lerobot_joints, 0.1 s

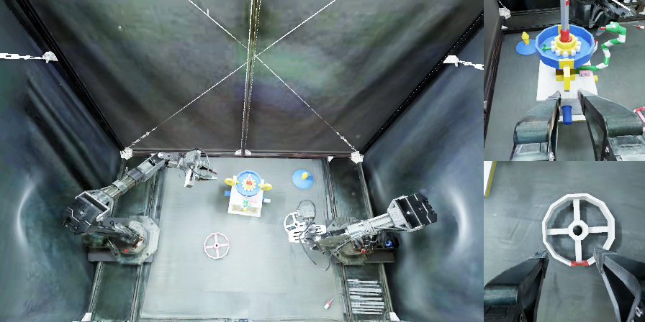R joints 15 -17 50 -33 62 114, 39 -232 99, 47 11 -87, 18 -98 -3, 47. L joints 58 -10 34 -77 58 104, 210 122 249, -12 -92 -38, -99 13 2, 17. Camera -230 48 1236, 46 -3 -89, 0 -100 3
{"right_j1.pos": 15.1, "right_j2.pos": -16.7, "right_j3.pos": 49.9, "right_j4.pos": -33.0, "right_j5.pos": 61.5, "right_j6.pos": 113.7, "right_grip.pos": 76, "left_j1.pos": 57.7, "left_j2.pos": -10.3, "left_j3.pos": 33.9, "left_j4.pos": -77.5, "left_j5.pos": 58.4, "left_j6.pos": 103.8, "left_grip.pos": 27}

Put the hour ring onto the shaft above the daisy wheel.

{"right_j1.pos": 16.1, "right_j2.pos": -15.7, "right_j3.pos": 51.9, "right_j4.pos": -33.7, "right_j5.pos": 61.4, "right_j6.pos": 115.9, "right_grip.pos": 78, "left_j1.pos": 57.7, "left_j2.pos": -10.3, "left_j3.pos": 33.9, "left_j4.pos": -77.5, "left_j5.pos": 58.4, "left_j6.pos": 103.8, "left_grip.pos": 26}
